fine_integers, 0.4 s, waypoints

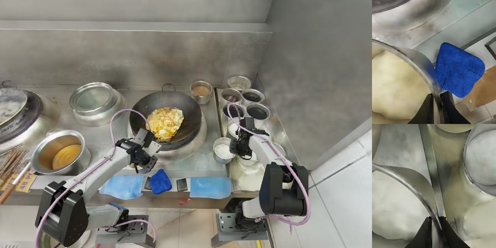R 305 -278 175, 30 1 -95, -24 -97 -9, 6. L 240 154 187, 26 -11 -96, -53 -85 -5, 5. Camera -128 -9 917, 64 -2 -77, -2 -100 1
30465,-27784,17532,-30268,3941,-4660,570,23979,15418,18677,29568,-8651,4425,542

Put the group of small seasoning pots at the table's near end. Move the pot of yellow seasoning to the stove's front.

23594,-34590,18455,-30349,4697,-3850,0,19917,2147,18950,30280,-7979,3962,0
